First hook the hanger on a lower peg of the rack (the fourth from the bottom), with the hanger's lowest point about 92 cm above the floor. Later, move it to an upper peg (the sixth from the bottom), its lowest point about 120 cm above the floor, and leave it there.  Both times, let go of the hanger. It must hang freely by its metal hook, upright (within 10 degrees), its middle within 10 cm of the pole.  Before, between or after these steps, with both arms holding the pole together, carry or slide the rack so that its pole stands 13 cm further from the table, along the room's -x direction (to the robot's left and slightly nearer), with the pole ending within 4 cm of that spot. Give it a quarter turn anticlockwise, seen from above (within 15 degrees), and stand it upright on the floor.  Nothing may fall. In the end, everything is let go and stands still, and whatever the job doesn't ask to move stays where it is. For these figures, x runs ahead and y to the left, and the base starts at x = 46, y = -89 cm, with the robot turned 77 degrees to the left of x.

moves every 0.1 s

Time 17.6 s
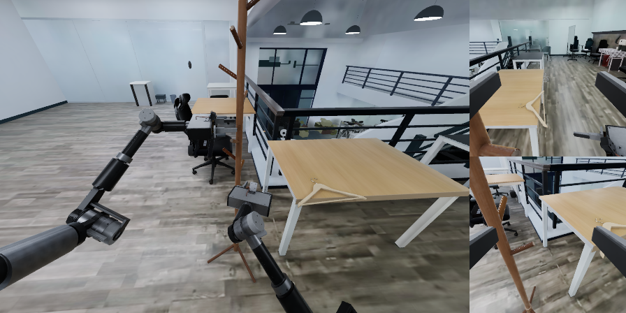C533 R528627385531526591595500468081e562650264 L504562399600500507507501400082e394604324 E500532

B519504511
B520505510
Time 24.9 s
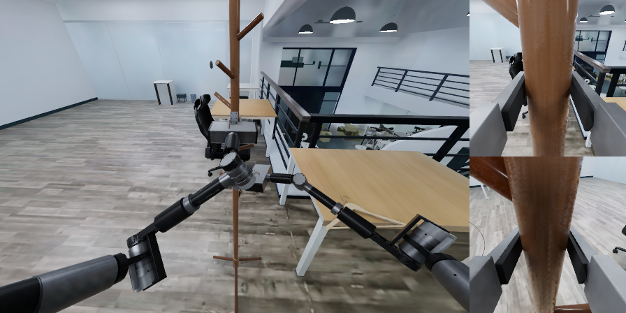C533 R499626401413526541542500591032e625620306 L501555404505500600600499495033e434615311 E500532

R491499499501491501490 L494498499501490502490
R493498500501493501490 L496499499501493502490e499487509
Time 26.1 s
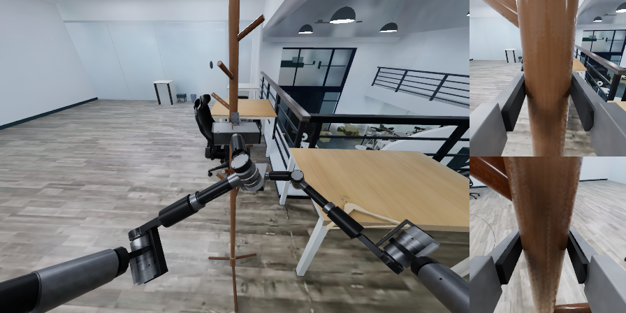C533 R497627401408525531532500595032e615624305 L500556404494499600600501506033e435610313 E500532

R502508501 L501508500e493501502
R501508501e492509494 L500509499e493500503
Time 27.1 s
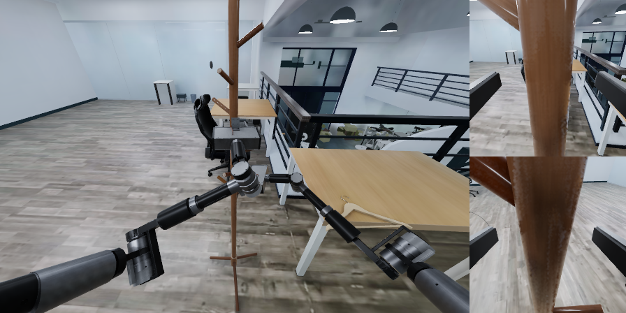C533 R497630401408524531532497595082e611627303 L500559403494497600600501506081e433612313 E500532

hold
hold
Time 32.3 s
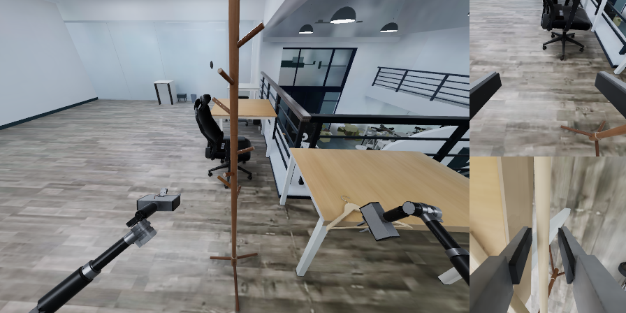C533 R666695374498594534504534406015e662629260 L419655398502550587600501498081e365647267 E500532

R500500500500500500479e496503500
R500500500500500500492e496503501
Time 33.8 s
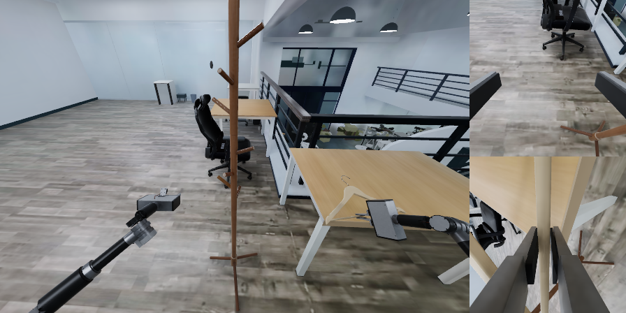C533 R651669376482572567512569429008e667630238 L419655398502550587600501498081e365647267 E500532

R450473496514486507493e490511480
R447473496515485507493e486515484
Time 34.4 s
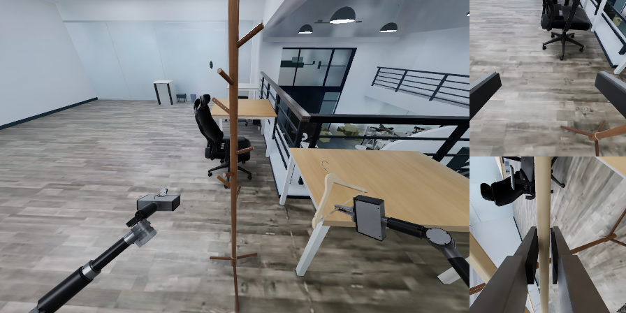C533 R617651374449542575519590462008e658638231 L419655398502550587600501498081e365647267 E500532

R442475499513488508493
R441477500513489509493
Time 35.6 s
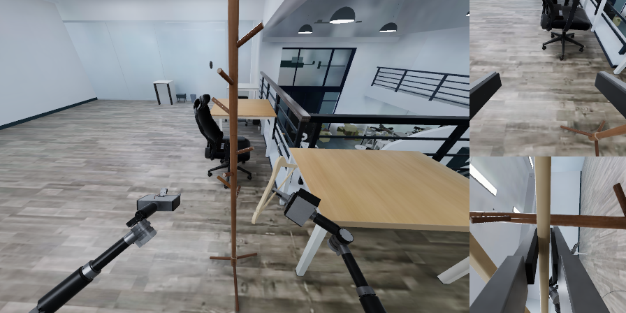C533 R540629379422481559484598512008e602658247 L419655398502550587600501498081e365647267 E500532

R438487505508496510493e438497514
R447487504507497509493
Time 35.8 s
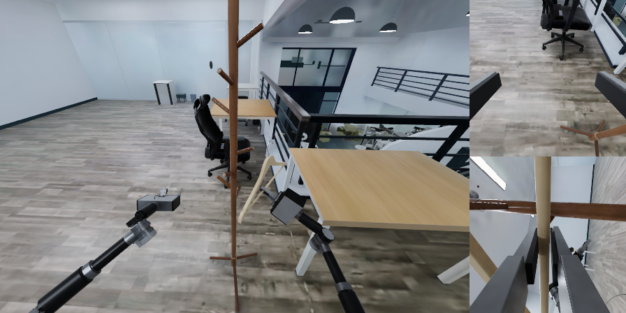C533 R530627380422474556479597516008e592658249 L419655398502550587600501498081e365647267 E500532

R458489503505497508493
R477494501502498504493
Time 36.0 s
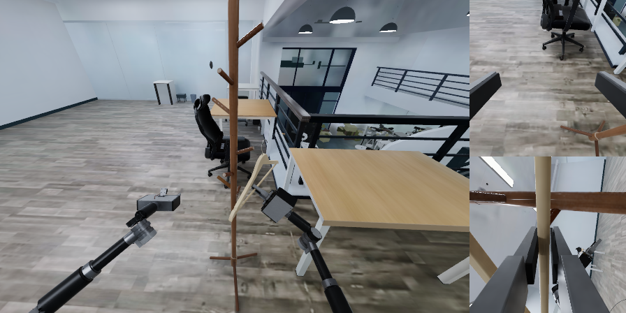C533 R520625380422467553473594519008e584656252 L419655398502550587600501498081e365647267 E500532

R493497501
hold
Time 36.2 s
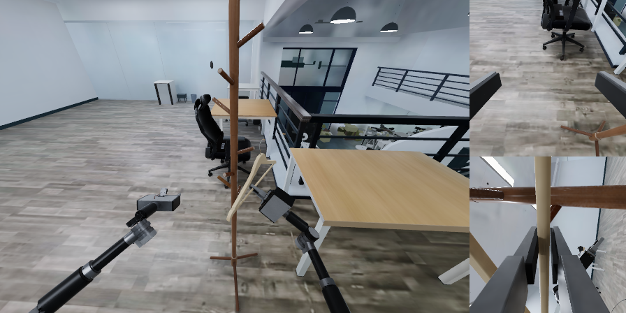C533 R519624380422466553472594519008e583656252 L419655398502550587600501498081e365647267 E500532

hold
hold
R492507504501501500493
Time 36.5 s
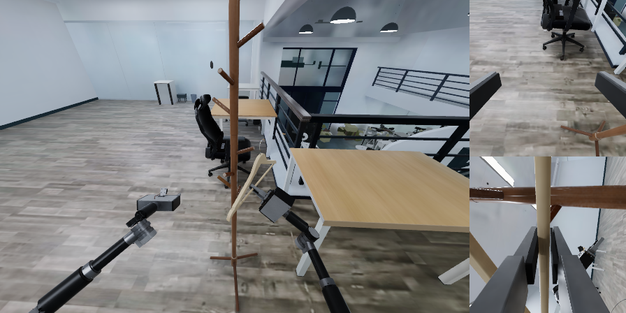C533 R519624380422466553472594519008e583656252 L419655398502550587600501498081e365647267 E500532

R483513507
R479515508
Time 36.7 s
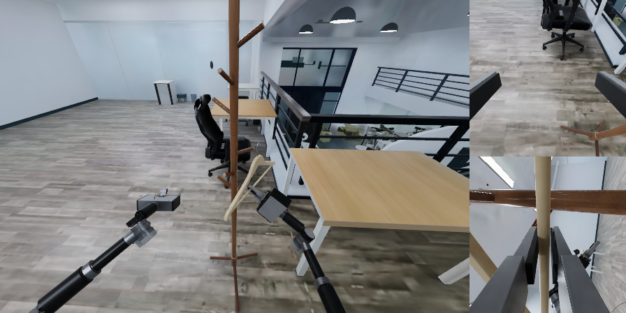C533 R516628383423466554473594520008e579655254 L419655398502550587600501498081e365647267 E500532

R479514509500501501493
R480512510
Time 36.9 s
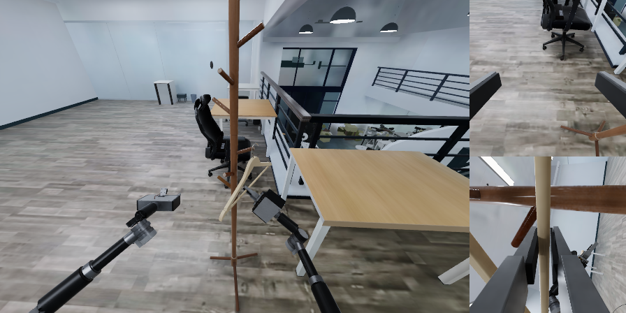C533 R511631385423466554473594521008e576654256 L419655398502550587600501498081e365647267 E500532

R480512510
R481512510
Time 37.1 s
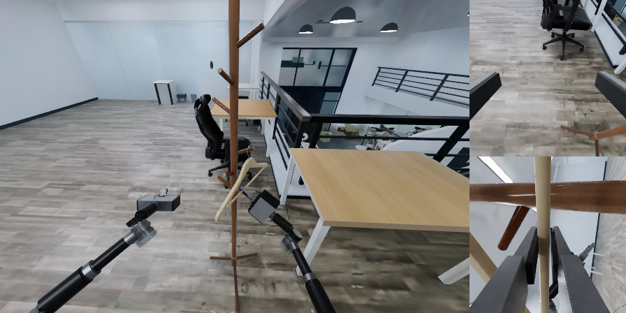C533 R507634387423466554473594521008e573653258 L419655398502550587600501498081e365647267 E500532

R480512509e495494514
R483512509e497495514
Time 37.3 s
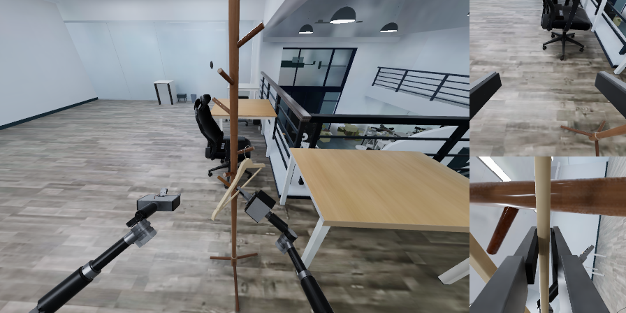C533 R504636389424465555472594521008e572652260 L419655398502550587600501498081e365647267 E500532

R484513508
R491512507
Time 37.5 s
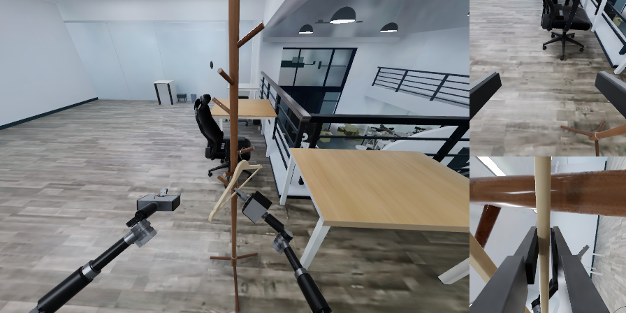C533 R500640391423465554472594521008e571650263 L419655398502550587600501498081e365647267 E500532

R496510505
R499505503
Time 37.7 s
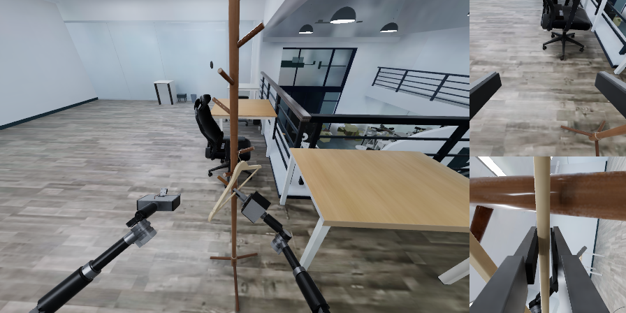C533 R500641392423465554473594521008e571649265 L419655398502550587600501498081e365647267 E500532

hold
hold
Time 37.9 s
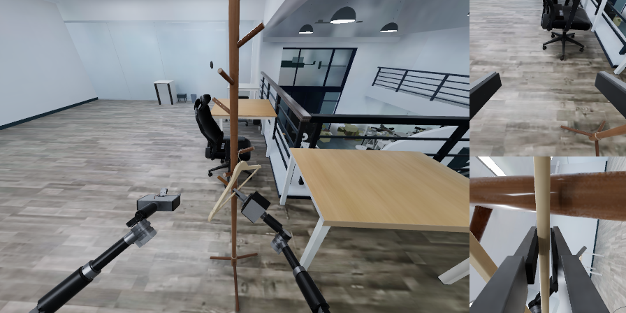C533 R499641392423465554473594521008e571649265 L419655398502550587600501498081e365647267 E500532

hold
R500500500500500500535
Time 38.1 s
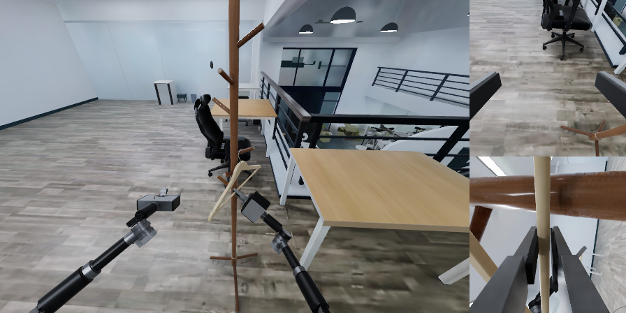C533 R499641392423465554472594521017e571649265 L419655398502550587600501498081e365647267 E500532

R500500500500500500535
R500500500500500499516
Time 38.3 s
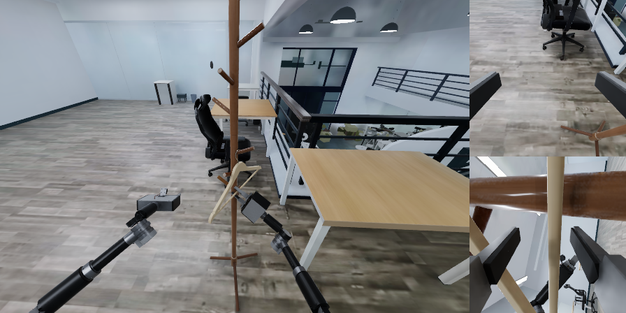C533 R499641392423465554472594521043e571649265 L419655398502550587600501498081e365647267 E500532

hold
hold
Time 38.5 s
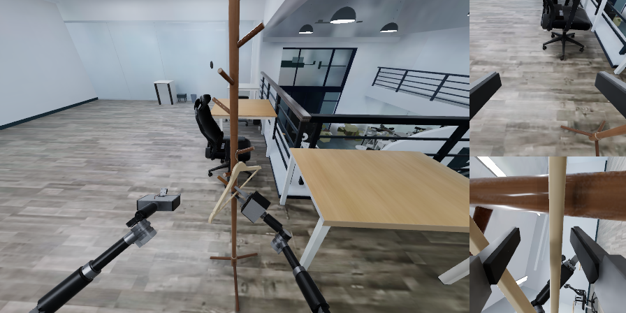C533 R499641392423465554472594521043e571649265 L419655398502550587600501498081e365647267 E500532

hold
R510505493
R521509486499499500500
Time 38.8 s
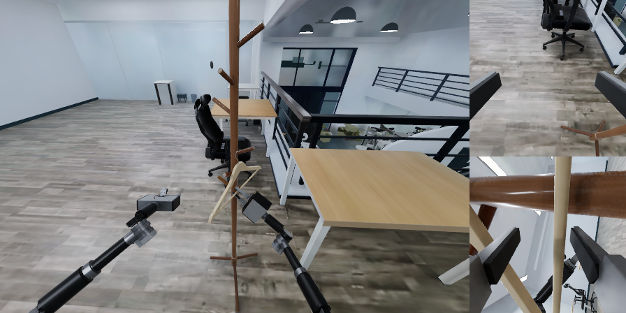C533 R502642390423465554472594521043e573650263 L419655398502550587600501498081e365647267 E500532

R522509489497494495500
R519507493495490491500
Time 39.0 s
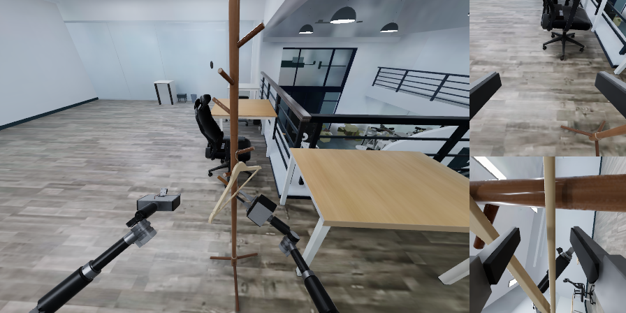C533 R506644388419471550475596515043e579652263 L419655398502550587600501498081e365647267 E500532

R517502498494489489500
R514500501494488488500
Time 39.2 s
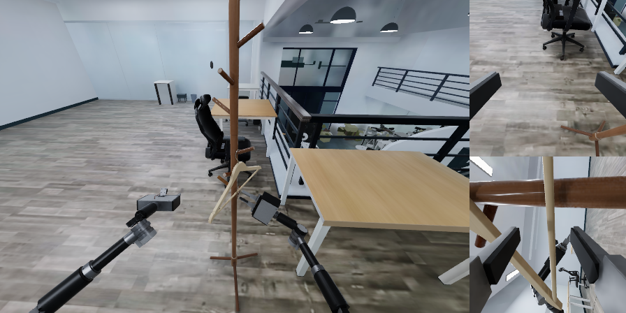C533 R509644387412480544481598508043e587652266 L419655398502550587600501498081e365647267 E500532

R511497503494487487500
R511498505494487487500
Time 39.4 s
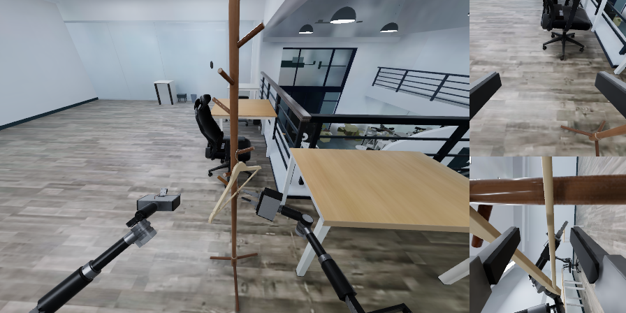C533 R511644387408488537488599503043e593651271 L419655398502550587600501498081e365647267 E500532

R510497505494487488500
R510497505494487487500
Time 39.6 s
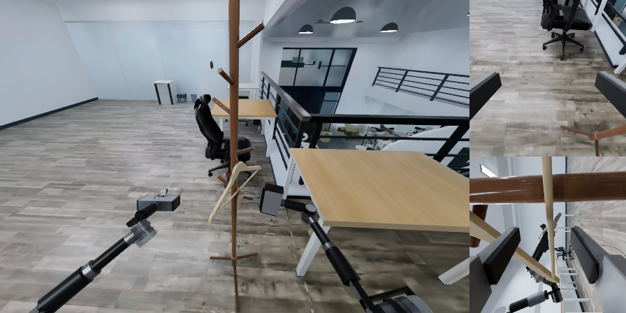C533 R513643387403500525499600496043e600646281 L419655398502550587600501498081e365647267 E500532

R509495506494488488500
R509495507494488488500
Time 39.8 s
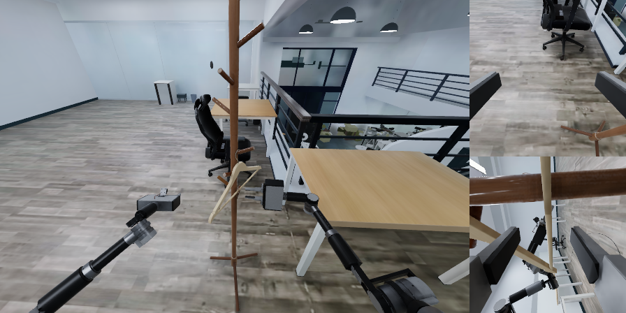C533 R514643388402507518506600492043e603642287 L419655398502550587600501498081e365647267 E500532

R508496506495489490500
R506495505496492492500
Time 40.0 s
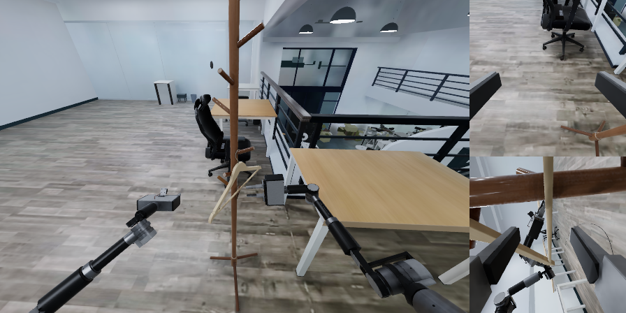C533 R516642389402517507516598488042e605634296 L419655398502550587600501498081e365647267 E500532

R503498503498496495500
R501498502
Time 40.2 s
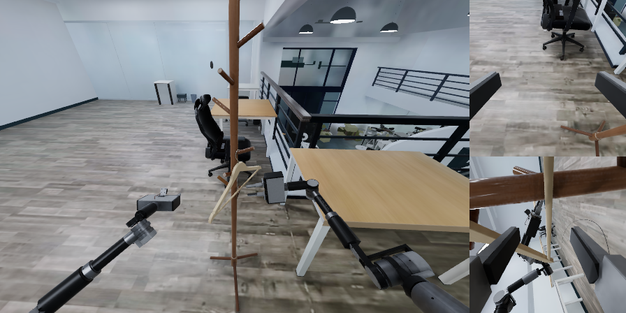C533 R516641390402519505519597488042e605632299 L419655398502550587600501498081e365647267 E500532

hold
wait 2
R486504500
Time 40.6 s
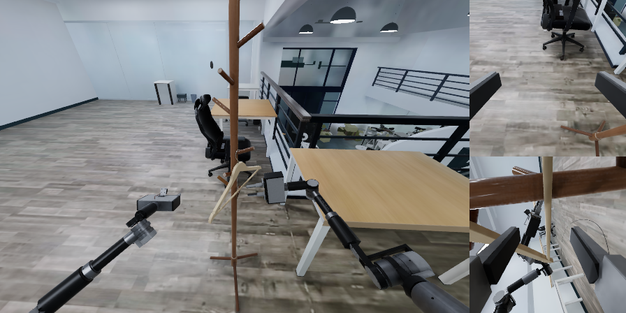C533 R516642390402520505519597488042e604632299 L419655398502550587600501498081e365647267 E500532

R473507500501501499500
R469507499
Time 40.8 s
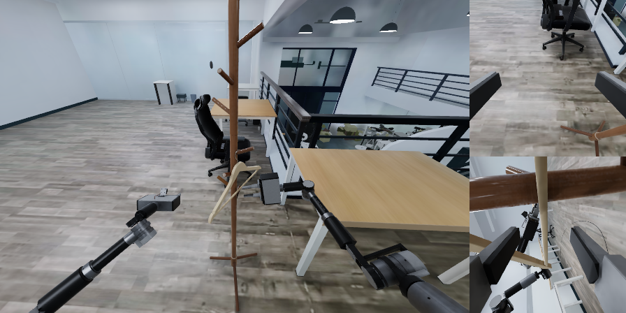C533 R512643390402521506520597488042e602632299 L419655398502550587600501498081e365647267 E500532

R472506499501500499500
R476504500
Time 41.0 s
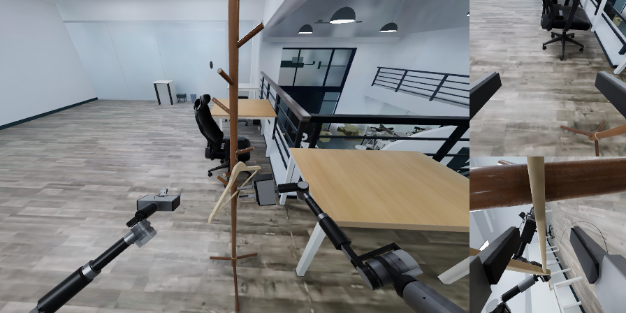C533 R505645390402521506520597489042e598632299 L419655398502550587600501498081e365647267 E500532

R479504500
R488502500500499500460
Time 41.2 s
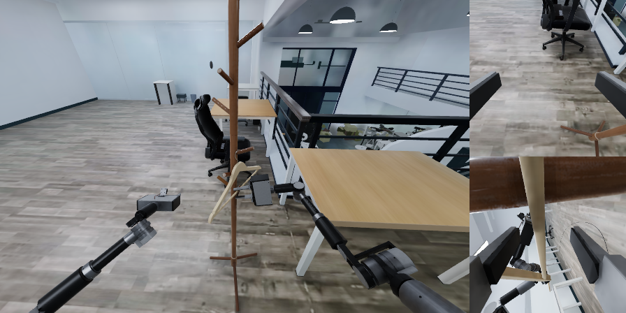C533 R501646390402521506521597489030e596632299 L419655398502550587600501498082e365647267 E500532

R496500500500499500460
R500499500500500500483
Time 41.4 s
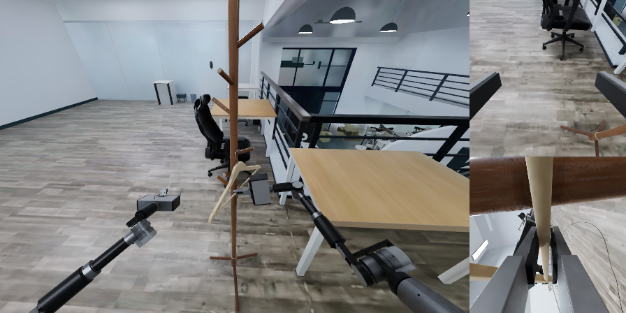C533 R500645390402521506520597489008e595631300 L419655398502550587600501498082e365647267 E500532

R500500500500500500493
R500501500500500500493
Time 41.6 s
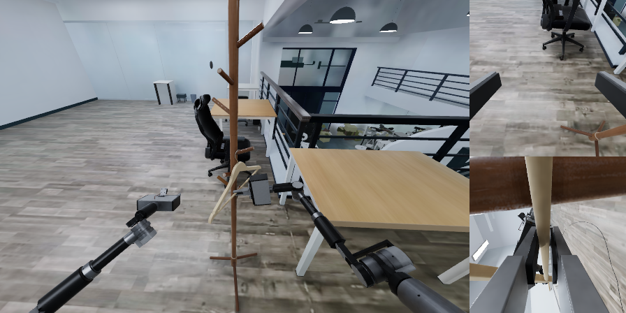C533 R500645390402521506520597489008e595631300 L419655398502550587600501498082e365647267 E500532

R500500500500500500493
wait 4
R497494499500500503493
R494488497501500505493
